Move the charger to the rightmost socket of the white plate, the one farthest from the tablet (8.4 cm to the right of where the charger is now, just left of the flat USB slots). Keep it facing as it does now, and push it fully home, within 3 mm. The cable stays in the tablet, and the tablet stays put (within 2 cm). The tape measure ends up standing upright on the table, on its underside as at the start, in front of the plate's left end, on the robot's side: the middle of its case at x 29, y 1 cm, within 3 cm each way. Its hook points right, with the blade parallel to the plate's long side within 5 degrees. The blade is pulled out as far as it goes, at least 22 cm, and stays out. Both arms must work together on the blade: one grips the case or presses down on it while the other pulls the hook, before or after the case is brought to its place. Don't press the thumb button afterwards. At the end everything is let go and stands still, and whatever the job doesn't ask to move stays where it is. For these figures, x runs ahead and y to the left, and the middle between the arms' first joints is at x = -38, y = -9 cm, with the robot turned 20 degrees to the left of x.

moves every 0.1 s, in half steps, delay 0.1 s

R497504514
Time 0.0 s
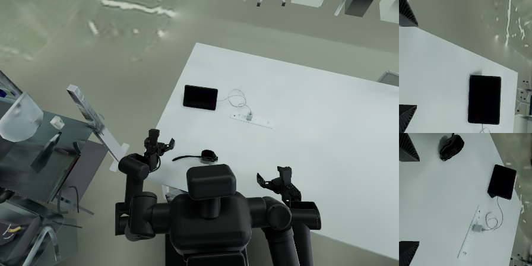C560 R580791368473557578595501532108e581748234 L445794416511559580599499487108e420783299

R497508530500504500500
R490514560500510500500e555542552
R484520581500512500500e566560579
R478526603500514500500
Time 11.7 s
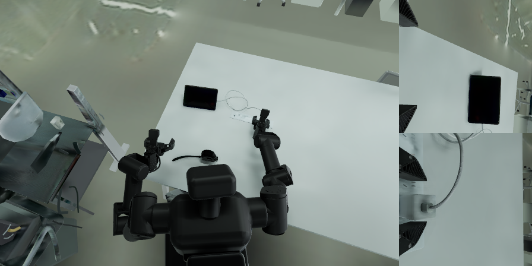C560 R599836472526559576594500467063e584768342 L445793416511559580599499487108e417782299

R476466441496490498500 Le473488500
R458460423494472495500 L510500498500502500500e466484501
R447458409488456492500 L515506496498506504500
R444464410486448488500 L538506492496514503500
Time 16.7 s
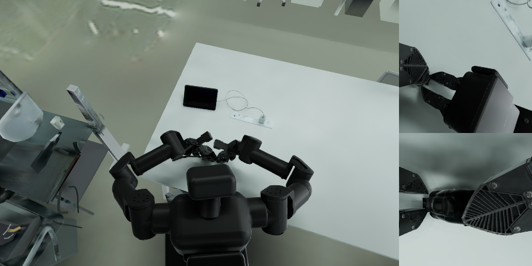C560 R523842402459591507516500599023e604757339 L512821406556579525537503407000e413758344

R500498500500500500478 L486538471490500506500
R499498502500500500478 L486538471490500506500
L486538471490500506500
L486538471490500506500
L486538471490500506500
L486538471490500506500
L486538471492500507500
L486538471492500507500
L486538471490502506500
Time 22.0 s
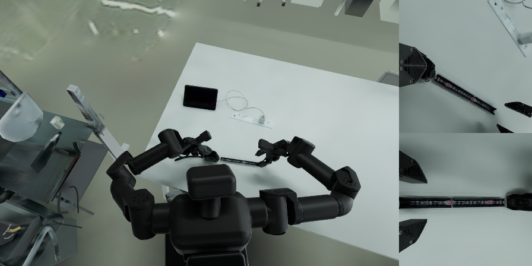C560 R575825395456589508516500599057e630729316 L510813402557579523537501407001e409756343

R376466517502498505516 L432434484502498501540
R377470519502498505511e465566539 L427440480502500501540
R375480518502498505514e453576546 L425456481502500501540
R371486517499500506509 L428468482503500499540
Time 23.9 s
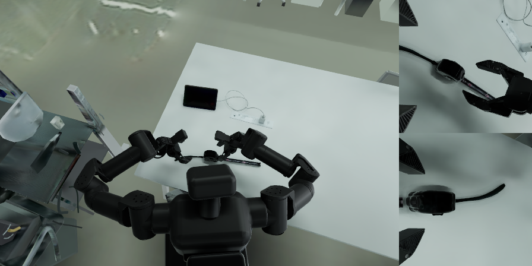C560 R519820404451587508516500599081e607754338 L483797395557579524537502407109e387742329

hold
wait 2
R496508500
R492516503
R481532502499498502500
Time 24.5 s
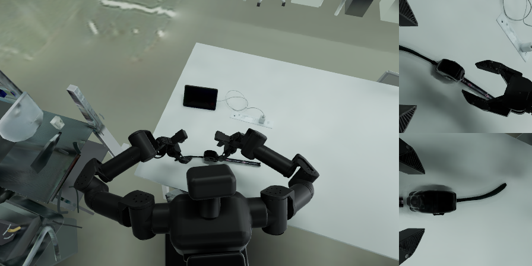C560 R519821404451587509517500599081e606755338 L483797395557578524537502407109e387742329

R476544504
R476548499497498501494
R478542500500498500494
R481532502500498500493
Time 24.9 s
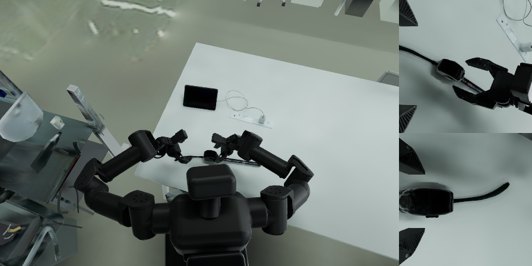C560 R515829405451587508515500599079e602758339 L483797395557578524537502407109e387742329

R483526498497498501495
R488516501
R491510500
R496504500
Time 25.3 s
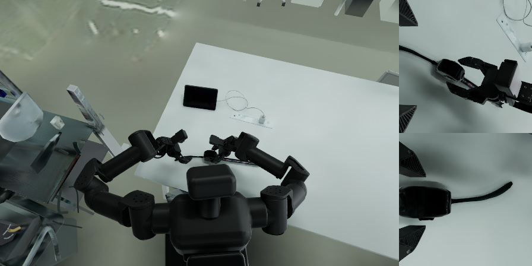C560 R513834405450587507515500599073e599760340 L483797395557579524537502407109e387742329

hold
R497500501502500501460
R497500501502500501460
R498498499500500500460
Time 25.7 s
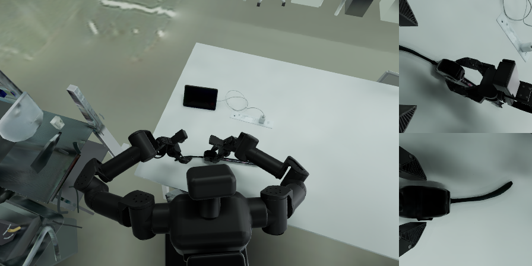C560 R512835405450586507515500599056e599761340 L483797395557579524537502407109e387742329

R499496502500500500460
R499498502500500500460
R499498502500500500460
hold
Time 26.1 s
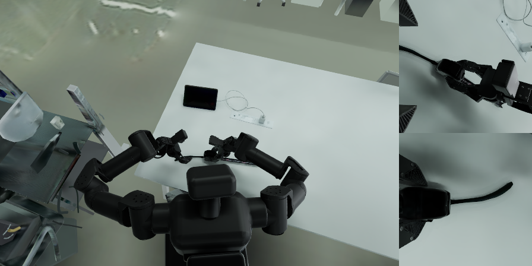C560 R512835405450587507515500599048e599761340 L483797395557579524537502407109e387742329

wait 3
R499490502
R499482502
R503464517
R511454532502502501490
R521458566507506499490
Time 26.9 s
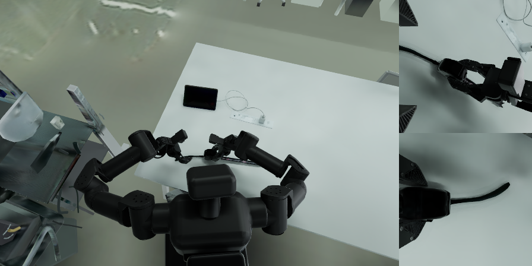C560 R513831406451587506515501599048e599759341 L483797395557579524537502407109e387742329

R530470584510508498490
R533480596510510498490
R532486598510510498490
R533490596512512499490
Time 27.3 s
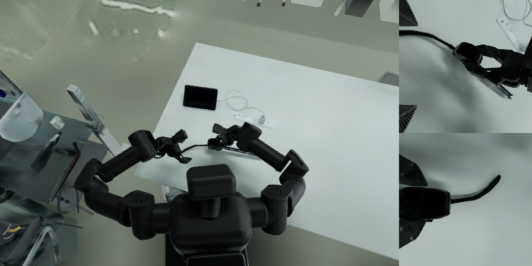C560 R519826423453587514520495598048e597756346 L483797395557579524537502407109e387742329

R532492594512512499490
R530496588510510498490
R527496585510508498490
R523500574507508499490e465500521
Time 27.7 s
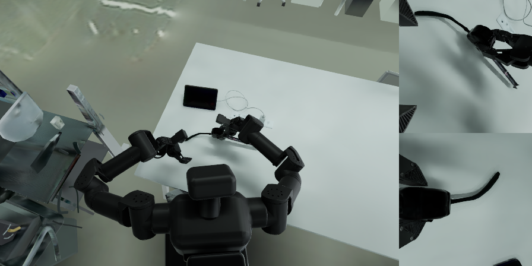C560 R525826441455586523527488596048e592754351 L483797395557579524537502407109e387742329

R523504565505506498490e463500520
R517508555
R516510553504504500490
R514516540
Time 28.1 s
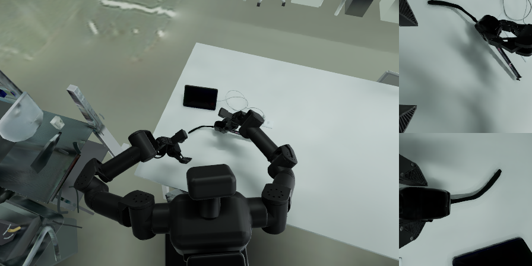C560 R530828453457586528530485594048e585754355 L483797395557579524537502407109e387742329

R508522529
R505524518
R502520510
R502514505
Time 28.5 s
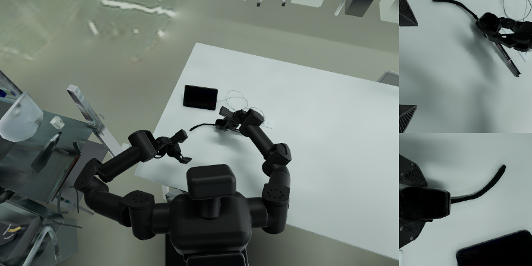C560 R531832458457586529531484594048e579753358 L483797395557579524537502407109e387742329

R500510504
R500504504
hold
hold
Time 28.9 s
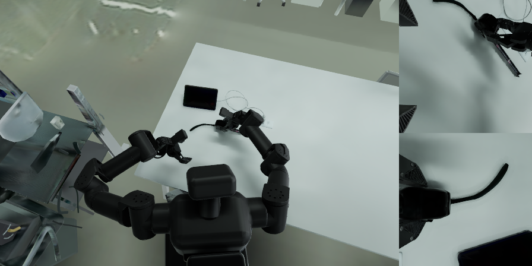C560 R532834458457586529531484594048e578753358 L483797395557579524537502407109e387742329

hold
R499498502500500500531
R499498502500500500531
R500500500500500500528
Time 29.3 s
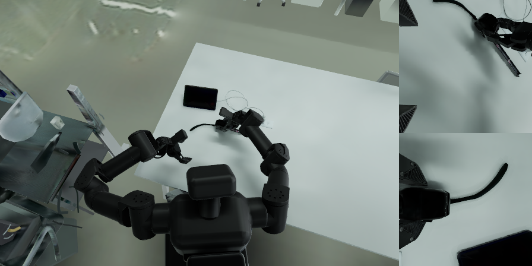C560 R531834459457585529531484594057e578753358 L483797395557579524537502407109e387742329

R502506496498500499512
R502506496
R502504496
hold
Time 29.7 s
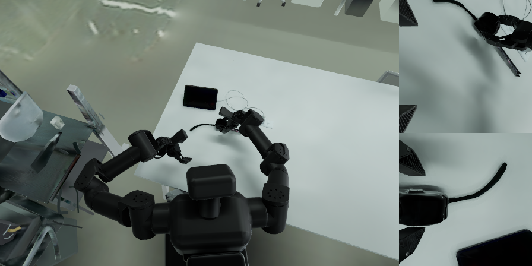C560 R531834459457585529531484594077e578753358 L483797395557579524537502407109e387742329

hold
R504496496
R507490495
R513476491
R518464487
R528450480
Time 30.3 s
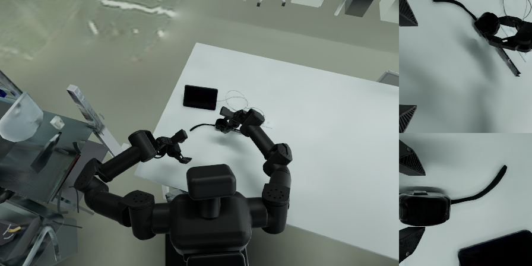C560 R532832458457586529531484594077e581753358 L483797395557579524537502407109e387742329

R531442473
R536436464
R537434458
R533444461
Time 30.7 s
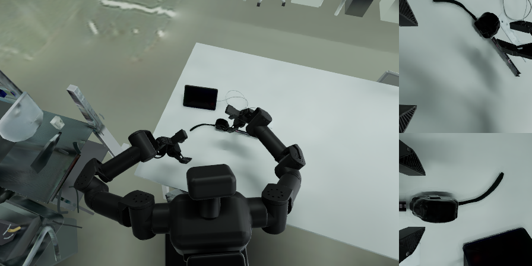C560 R540819451457586529531484594077e594751352 L483797395557579524537502407109e387742329

R527454464
R518472473
R511482483
R504492491
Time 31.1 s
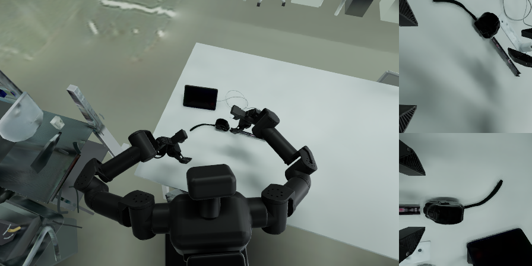C560 R545811445457586529531484594077e603748347 L483797395557579524537502407109e387742329

R502496496
R501500498
hold
hold
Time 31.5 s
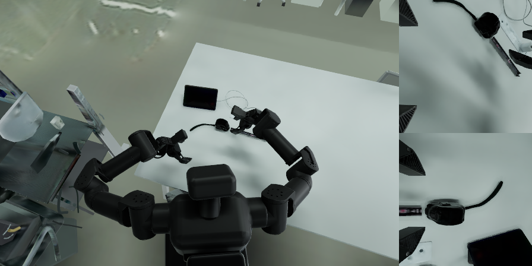C560 R545810444457586529531484594077e604748346 L483797395557579524537502407109e387742329

hold
hold
hold
hold
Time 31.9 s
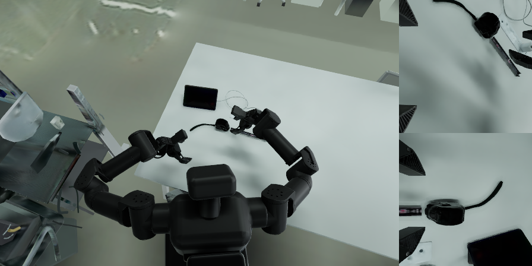C560 R545810444457586529531484594077e604748346 L483797395557579524537502407109e387742329

hold
hold
hold
hold
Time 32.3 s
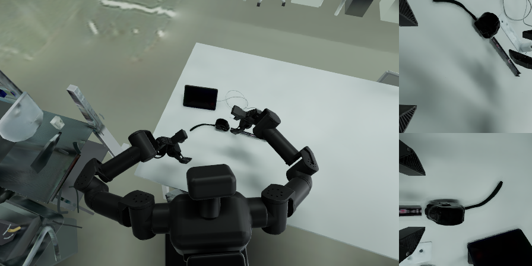C560 R545810444457586529531484594077e604748346 L483797395557579524537502407109e387742329

hold
hold
hold
hold
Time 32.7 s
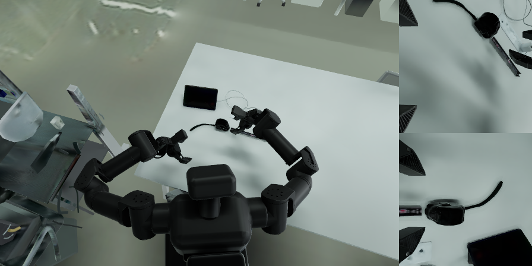C560 R545810444457586529531484594077e604748346 L483797395557579524537502407109e387742329

done
